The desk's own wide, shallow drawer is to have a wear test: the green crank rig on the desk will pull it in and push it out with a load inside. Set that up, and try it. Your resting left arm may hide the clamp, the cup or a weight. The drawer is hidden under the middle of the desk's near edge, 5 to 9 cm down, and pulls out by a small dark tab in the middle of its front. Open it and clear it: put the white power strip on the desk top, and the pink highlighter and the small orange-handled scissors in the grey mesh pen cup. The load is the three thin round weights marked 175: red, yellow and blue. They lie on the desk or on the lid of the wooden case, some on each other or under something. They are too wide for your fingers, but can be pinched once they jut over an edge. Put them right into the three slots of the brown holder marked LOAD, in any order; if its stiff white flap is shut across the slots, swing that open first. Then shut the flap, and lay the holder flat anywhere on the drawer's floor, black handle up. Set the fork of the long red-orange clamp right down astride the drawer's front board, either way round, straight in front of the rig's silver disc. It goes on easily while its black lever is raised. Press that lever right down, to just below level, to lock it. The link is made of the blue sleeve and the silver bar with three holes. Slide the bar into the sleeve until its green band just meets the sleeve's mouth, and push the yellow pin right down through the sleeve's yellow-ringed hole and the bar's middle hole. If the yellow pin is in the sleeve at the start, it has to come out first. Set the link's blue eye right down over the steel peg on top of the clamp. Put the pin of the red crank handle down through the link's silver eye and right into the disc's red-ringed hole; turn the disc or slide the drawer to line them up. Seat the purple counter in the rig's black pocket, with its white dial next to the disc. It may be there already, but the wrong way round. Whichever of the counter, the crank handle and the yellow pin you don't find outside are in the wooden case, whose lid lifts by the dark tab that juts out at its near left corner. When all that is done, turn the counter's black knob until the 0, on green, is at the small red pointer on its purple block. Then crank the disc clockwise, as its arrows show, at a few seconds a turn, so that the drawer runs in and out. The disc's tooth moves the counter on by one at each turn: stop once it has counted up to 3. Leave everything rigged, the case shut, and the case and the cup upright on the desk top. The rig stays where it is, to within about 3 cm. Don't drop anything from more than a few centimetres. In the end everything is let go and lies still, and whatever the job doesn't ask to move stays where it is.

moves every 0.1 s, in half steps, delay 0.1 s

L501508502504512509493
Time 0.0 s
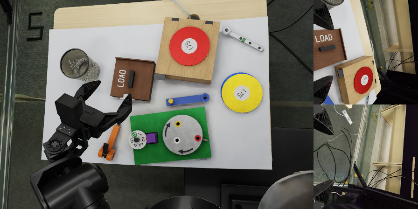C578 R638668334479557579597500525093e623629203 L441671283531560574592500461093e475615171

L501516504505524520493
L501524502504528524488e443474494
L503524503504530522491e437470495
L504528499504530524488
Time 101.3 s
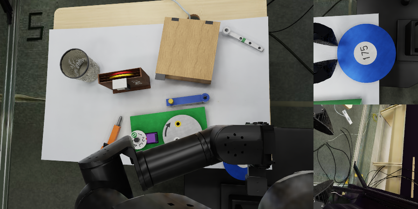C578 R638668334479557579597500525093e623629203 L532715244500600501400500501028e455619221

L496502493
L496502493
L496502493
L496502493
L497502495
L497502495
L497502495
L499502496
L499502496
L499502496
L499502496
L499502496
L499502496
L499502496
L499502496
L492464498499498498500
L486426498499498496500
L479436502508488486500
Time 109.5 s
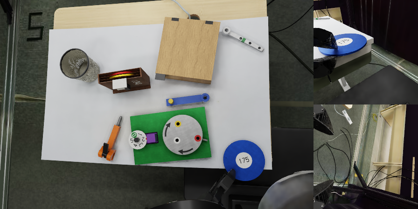C578 R638668334479557579597500525093e623629203 L524714219555557561462582459015e446603181

L498504493
L498504493
L498504493
L497504495
L497504495
L497502495
L497502495
L497504495
L498504493
L497504495
L497504495
L501478496
L502452499
L510432503
L512426508501500498488
L512410518501500498490
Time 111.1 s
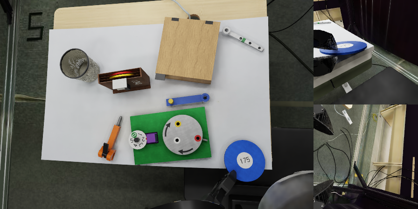C578 R638668334479557579597500525093e623629203 L525703219555558561460582458008e441598181

L508398525501498498493
L481420530505484497495
L460446532507474496500
L462470523507478498500
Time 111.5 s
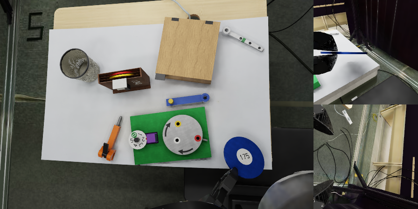C578 R638668334479557579597500525093e623629203 L519688225547556568466583456005e436590181

L461472528509478498496e501484482
L450472531509474498496
L450472531508476500496
L450472531508476500496
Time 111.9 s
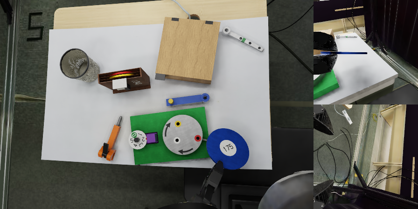C578 R638668334479557579597500525093e623629203 L510685230536553577472585455005e436588179

L447470533509474498496
L451472532509476498496
L451472532509476498496
L445470534509472498496
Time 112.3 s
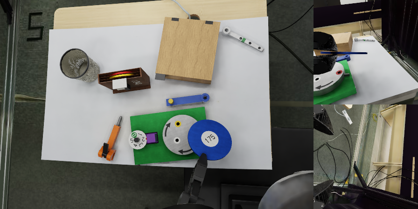C578 R638668334479557579597500525093e623629203 L498680235522550584480587454005e435585177

L449472533511476499496
L451472534511476499496
L442470536511474499496
L449470533511476499496
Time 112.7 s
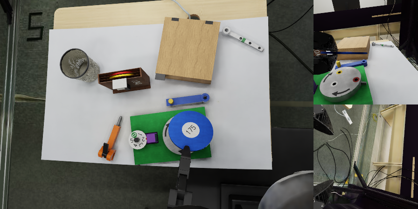C578 R638668334479557579597500525093e623629203 L487676241506545589489589456005e436583175

L448470535510476501496e511488474
L446466537508472500496e514490471
L448470535508474500496
L454466539509488496496
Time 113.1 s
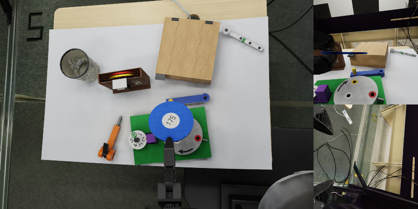C578 R638668334479557579597500525093e623629203 L475671247489541591497591459005e435579173

L451462542508496492496
L449456550510502493496
L452454553510506493496
L456454554508510492496
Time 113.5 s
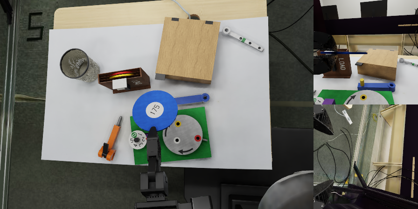C578 R638668334479557579597500525093e623629203 L464665255492538592503593462005e429570180

L458452555508512492496
L475466539506508493496
L474464540500508494496
L463454550494508492496
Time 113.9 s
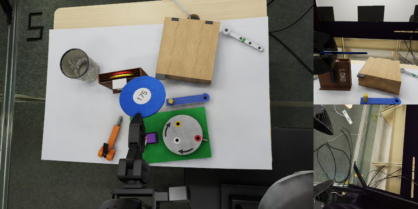C578 R638668334479557579597500525093e623629203 L458659263500539592507592461005e425556185

L464450554483506495496
L466456540471500500496
L475456537468498501496
L478454540468498501496
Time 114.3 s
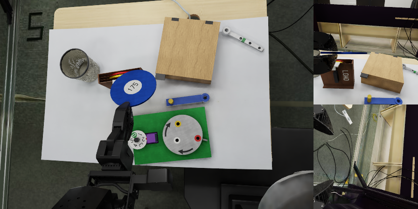C578 R638668334479557579597500525093e623629203 L452654268501558582508581442005e427543182

L480454540470500502496
L482452543470500502496
L482456543468500501496
L483452547470500502496
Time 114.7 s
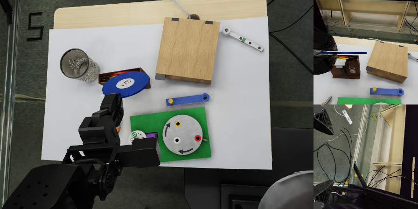C578 R638668334479557579597500525093e623629203 L448649273501579562510561422005e431534179

L480454548472500503496
L482454549470502502496
L482456549470502502496
L480456550472500503496
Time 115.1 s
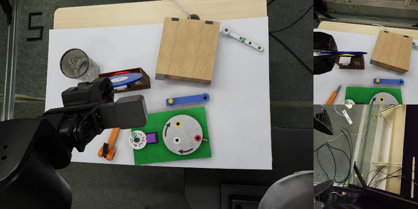C578 R638668334479557579597500525093e623629203 L444642279500594535511534407005e427537186

L481460546470500502496
L481462546468500501496
L483466547469500500496
L484470543469500500496
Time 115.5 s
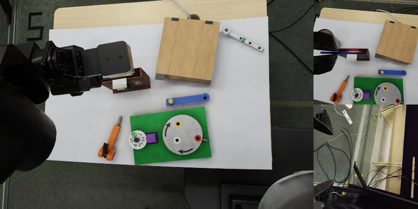C578 R638668334479557579597500525093e623629203 L441637284500599512512512401005e422543198

L486496534479500500496
L492520529489500501496
L497536510494500500496
L500538506
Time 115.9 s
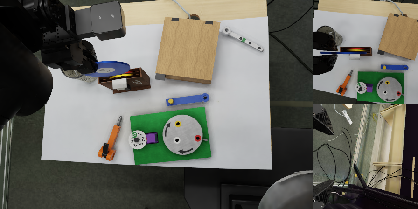C578 R638668334479557579597500525093e623629203 L439639289500600500512500401005e420548209

L498534499
L500518500
L499514502
L499516504
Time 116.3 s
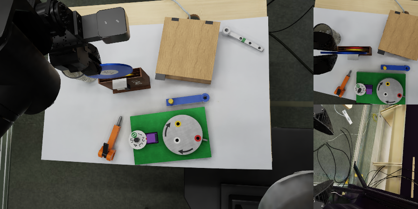C578 R638668334479557579597500525093e623629203 L438644288500600500512500401005e420550211

L499516502
L501514502
L501512502
L499512502
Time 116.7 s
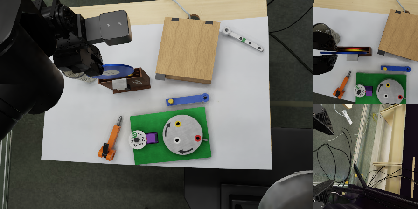C578 R638668334479557579597500525093e623629203 L439647288500600500512500401005e420550212

L497510503
L499510502
L501506502
hold
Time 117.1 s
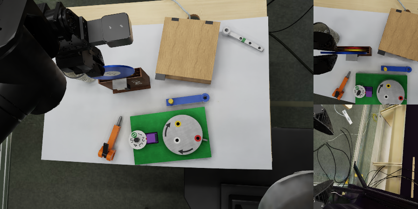C578 R638668334479557579597500525093e623629203 L439649288500600500512500401005e420551213

hold
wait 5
L499506502
L498512501
L498514499
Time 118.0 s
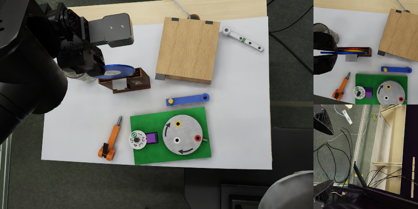C578 R638668334479557579597500525093e623629203 L438650289500600500512501401005e420551213

L498510499
L500510500
L500510500
L501512498
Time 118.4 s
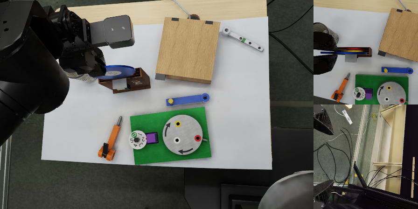C578 R638668334479557579597500525093e623629203 L438652289500600500512500401005e419552214

L498512499
L498508499
hold
hold
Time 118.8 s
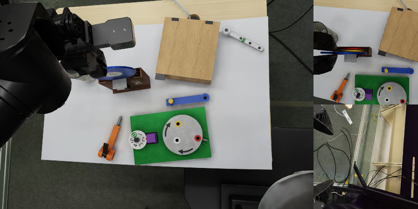C578 R638668334479557579597500525093e623629203 L438653289500600500512500401005e419553214

hold
L500512500
L500526500
L501548498
L501564498
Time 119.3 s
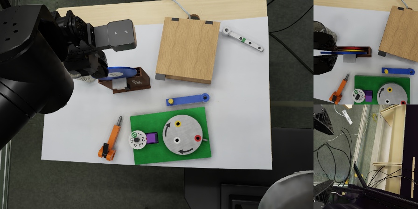C578 R638668334479557579597500525093e623629203 L438658290500600501512501401005e420554216

L502568494
L501560496
L501544498
L501536498
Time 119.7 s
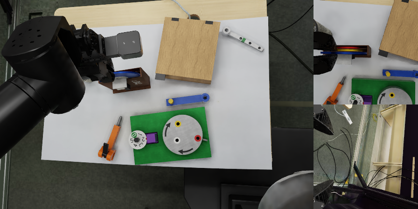C578 R638668334479557579597500525093e623629203 L438670289500600500512500401005e420558220

L501532498
L501528498
L501520498
L500516500
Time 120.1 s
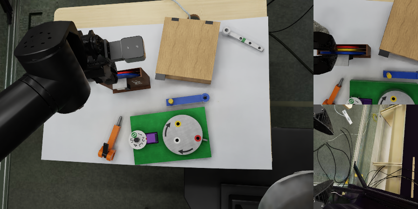C578 R638668334479557579597500525093e623629203 L438676289499600500512501401005e420561222

L500514500
L502512499
L501512498
L501512498
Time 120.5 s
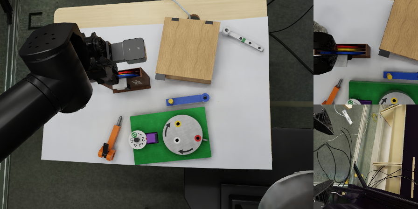C578 R638668334479557579597500525093e623629203 L438678289499600500512500401005e420562223

L500512500
L502508501
L501504498
hold
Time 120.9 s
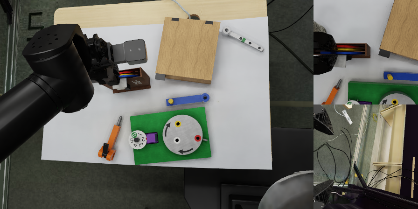C578 R638668334479557579597500525093e623629203 L438680289499600500512500401005e421563224

L500500500498498499514
L500500500498498499508
L500500500500500500505
hold
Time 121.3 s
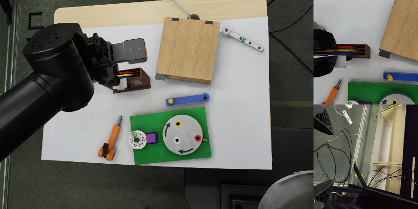C578 R638668334479557579597500525093e623629203 L438680289500600500513500401012e421562224

hold
L500500500
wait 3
L500456494
L499414487
L494432469507488498509
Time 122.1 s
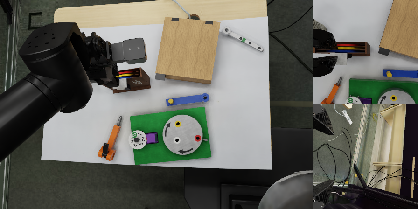C578 R638668334479557579597500525093e623629203 L438672287500600499512499401012e420560220

L492474446510476494509
L493496438504478495507
L492500440503480497512
L496504434505478495511
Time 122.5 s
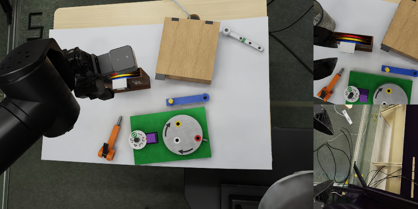C578 R638668334479557579597500525093e623629203 L437669278503600505527504404023e420552209

L494508426504476495508
L493506427504476495512
L493506427505476495510
L493506427505476495508
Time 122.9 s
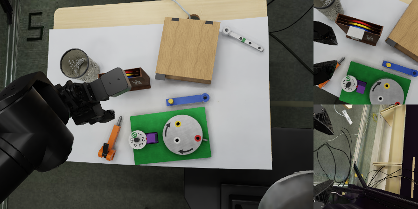C578 R638668334479557579597500525093e623629203 L436671264505599510544507410037e422547198

L494508426504476495513
L494508426506476493511
L495508428505476495507
L496512424504474495512
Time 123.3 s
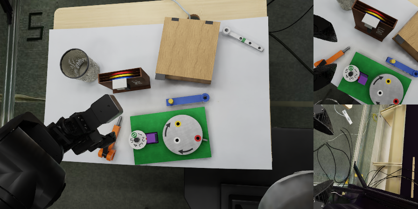C578 R638668334479557579597500525093e623629203 L434672249507599515558509419049e426542186

L504516428504474493510
L501518436504476495508
L506526441506474493510
L513534439506470493508
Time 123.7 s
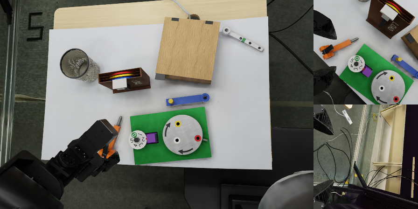C578 R638668334479557579597500525093e623629203 L436676238508597522572509431060e430541177

L510528449504476495506
L520534460504478493508
L523546463506472493506
L520538466504478495500
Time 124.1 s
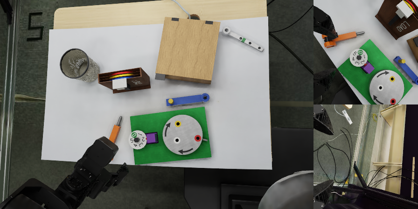C578 R638668334479557579597500525093e623629203 L439684229508596527584508446069e433545172

L525540472504478495507
L530550475506474493506
L530548473504476493500
L530548473504476495507
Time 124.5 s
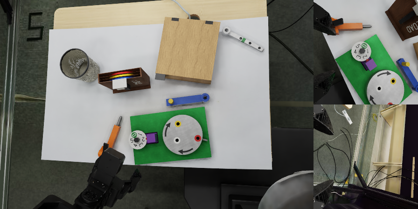C578 R638668334479557579597500525093e623629203 L444692224507595531591507460076e435552168

L534554474506474493506
L534548474506478493500
L530548473505476495507
L531550478505474495505
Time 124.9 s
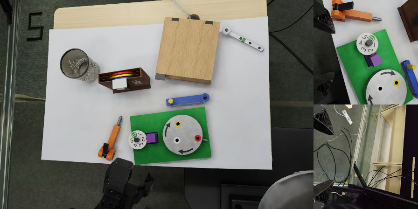C578 R638668334479557579597500525093e623629203 L450702220504593537597505476082e439561163

L532548476504478493500
L518528488504488495500
L513522489501490498506
L513522491502488499506
